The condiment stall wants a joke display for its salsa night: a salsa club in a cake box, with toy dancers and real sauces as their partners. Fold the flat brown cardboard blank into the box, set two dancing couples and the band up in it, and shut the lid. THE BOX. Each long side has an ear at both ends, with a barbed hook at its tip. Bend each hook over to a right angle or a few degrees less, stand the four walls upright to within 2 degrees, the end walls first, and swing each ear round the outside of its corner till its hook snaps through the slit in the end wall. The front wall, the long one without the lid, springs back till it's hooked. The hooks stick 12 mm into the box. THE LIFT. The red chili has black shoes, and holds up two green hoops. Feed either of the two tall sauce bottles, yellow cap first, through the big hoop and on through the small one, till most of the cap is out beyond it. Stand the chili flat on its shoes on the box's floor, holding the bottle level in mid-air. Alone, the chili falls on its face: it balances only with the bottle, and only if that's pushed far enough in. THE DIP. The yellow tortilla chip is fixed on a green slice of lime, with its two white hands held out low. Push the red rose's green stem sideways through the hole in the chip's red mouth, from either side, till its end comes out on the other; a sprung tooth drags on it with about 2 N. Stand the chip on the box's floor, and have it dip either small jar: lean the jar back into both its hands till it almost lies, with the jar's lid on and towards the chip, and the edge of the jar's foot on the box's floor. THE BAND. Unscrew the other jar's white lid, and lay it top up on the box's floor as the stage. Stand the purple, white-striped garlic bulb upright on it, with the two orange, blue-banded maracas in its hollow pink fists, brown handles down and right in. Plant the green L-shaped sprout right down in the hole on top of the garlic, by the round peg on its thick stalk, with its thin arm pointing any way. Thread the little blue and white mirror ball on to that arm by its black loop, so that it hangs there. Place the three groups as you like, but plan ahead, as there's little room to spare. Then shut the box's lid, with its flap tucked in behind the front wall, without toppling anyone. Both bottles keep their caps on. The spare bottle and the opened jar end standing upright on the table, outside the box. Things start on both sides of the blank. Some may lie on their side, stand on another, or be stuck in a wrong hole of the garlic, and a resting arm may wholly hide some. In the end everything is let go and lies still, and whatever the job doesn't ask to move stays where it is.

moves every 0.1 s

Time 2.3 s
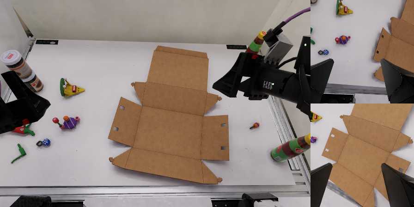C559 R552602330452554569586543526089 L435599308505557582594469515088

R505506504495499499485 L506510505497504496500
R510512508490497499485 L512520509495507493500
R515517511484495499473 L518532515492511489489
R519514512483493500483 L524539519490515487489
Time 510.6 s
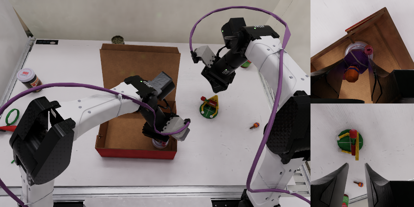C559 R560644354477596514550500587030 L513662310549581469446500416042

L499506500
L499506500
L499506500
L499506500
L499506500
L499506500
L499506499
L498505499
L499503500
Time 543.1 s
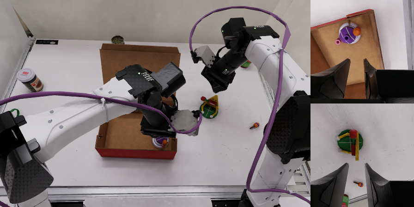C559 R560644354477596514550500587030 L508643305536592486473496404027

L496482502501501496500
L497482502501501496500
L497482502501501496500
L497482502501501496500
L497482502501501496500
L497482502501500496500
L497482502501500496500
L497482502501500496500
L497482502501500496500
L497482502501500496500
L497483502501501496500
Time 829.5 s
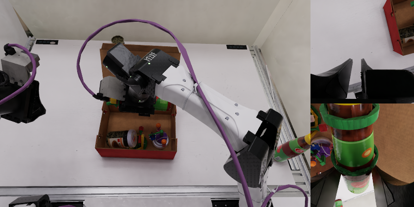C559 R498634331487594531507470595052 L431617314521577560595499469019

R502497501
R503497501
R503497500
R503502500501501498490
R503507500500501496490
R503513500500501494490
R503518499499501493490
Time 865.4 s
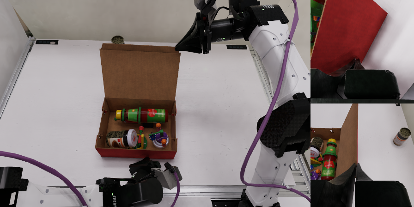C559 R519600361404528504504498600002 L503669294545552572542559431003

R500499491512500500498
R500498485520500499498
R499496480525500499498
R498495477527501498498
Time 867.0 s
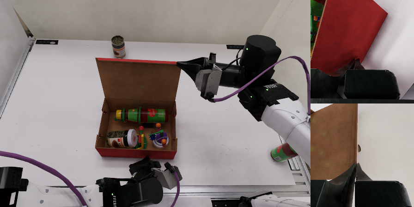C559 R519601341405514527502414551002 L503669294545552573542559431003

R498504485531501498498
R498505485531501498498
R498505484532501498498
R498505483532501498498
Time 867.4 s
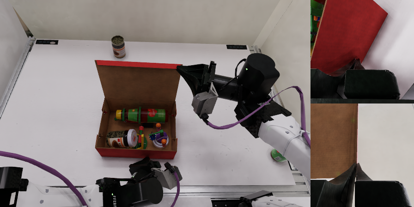C559 R518602338405507531501403525002 L503669294545552573542559431003

R498505483532501498498
R498505483532501498498
R498505483532500499498
R498506483532500499498
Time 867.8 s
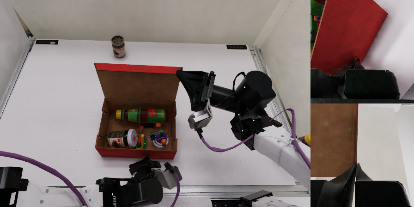C559 R518604335405499533500400498002 L503669294545552573542559431003

R499506483532500499498
R499504486525500499498
R499504486523500499498
R498504486523500499498
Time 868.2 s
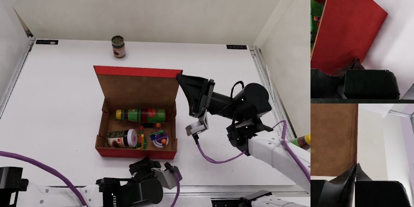C559 R518606333405493532499403477002 L503669294545552573542559431003

R499504486522500499498
R499505486524500499498
R498505485524500498498
R499505485522500499498
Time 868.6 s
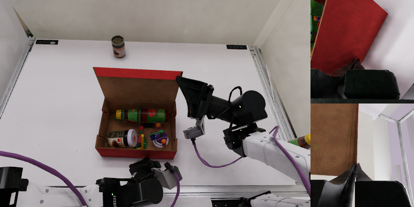C559 R518607333406488531498409459002 L503669294545552573542559431003

R499504485519500499498
R499503485514499499498
R499502487510499499498
R499502487508499499498
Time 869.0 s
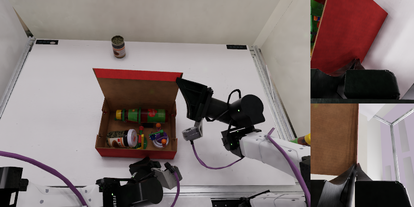C559 R518607332406486530498412452002 L503669294545552573542559431003

R499502488507499499498
R499502488507499499498
R499502488506499499498
R499502488506499499498
R499501488506499499498
R499501488506499499498
R499501488506499499498
R499501488506499499498
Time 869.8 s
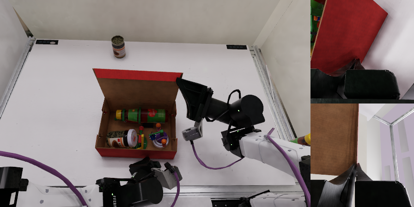C559 R518608332406486530498413451002 L503669294545552573542559431003

R499501488506499499498
R499501489505499499498
R499500492503499500498
R499500495
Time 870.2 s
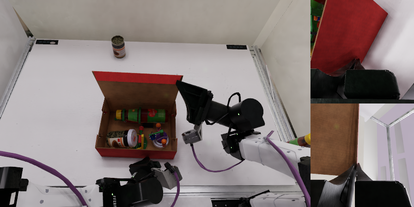C559 R518608330406485530497415447002 L503669294545552573542559431003

R499499496
R499499497
R499499497
R499499497
R499499497
R499499497
R499499497
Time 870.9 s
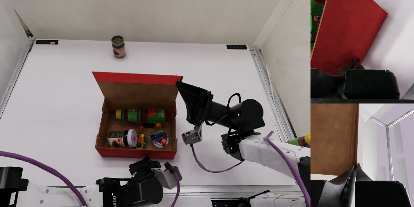C559 R518608330406485529497415447002 L503669294545552573542559431003

R499499498
R499499498
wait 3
R499499499500499500515
R499499499500499500515
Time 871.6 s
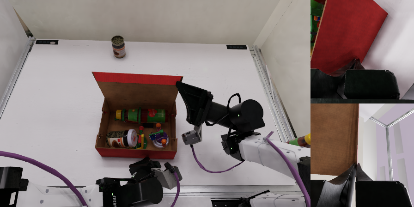C559 R517608328405485528498416446009 L503669294545552573542559431003

R500499499500499500514
R504498504
R506497507500504501500
R507497508500504501500
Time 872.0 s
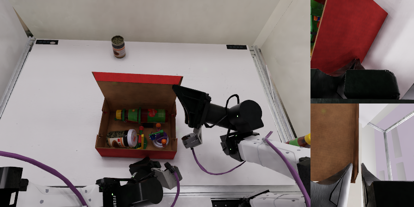C559 R516609327404486524499416446017 L503669294545552573542559431003

R507497508500504501500
R511497508500505501500
R515498508500505501500
R519498506500505501500
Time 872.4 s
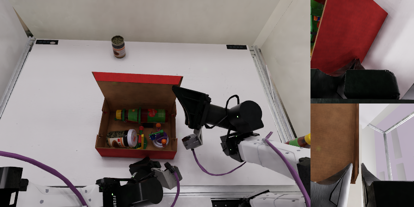C559 R516609326404486523499416446017 L503669294545552573542559431003

R521498506500505501500
R525497505500506502500
R524497505499505502500
R523497505499505502500
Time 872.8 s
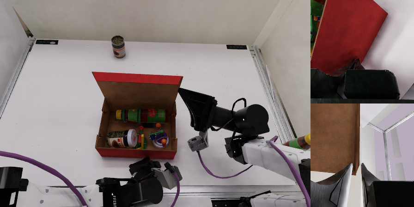C559 R521610325404486524498416445017 L503669294545552573542559431003

R521496506499504502500
R517496506499504502500
R516497506498504502500
R516498507498505502500
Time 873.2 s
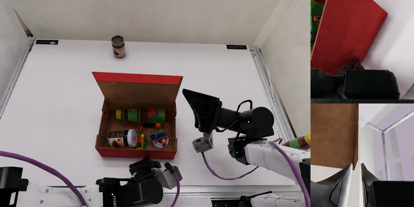C559 R523610324404486523499417444017 L503669294545552573542559431003

R518498507497505502500
R518498508498505502500
R515497508498505502500
R512497509498505502500
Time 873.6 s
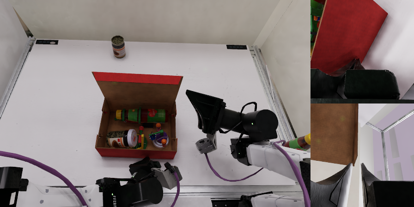C559 R526610323404486523499417444017 L503669294545552573542559431003

R510498510497505502500
R510498511497505502500
R511498511497506502500
R511498511497506502500
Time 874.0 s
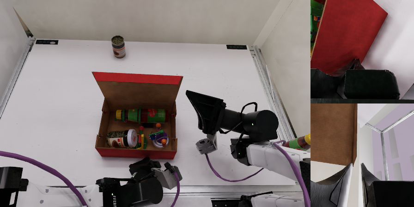C559 R526610323403486522499417444017 L503669294545552573542559431003

R511499512496506502500
R511498512496506502500
R511498512497506502500
R511498512497506502500
R510499512496506502500
R510499512496506502500
R510499512496506502500
R510499512496506502500
R510499512496506502500
R509499511497506502500
R507499510497505502500
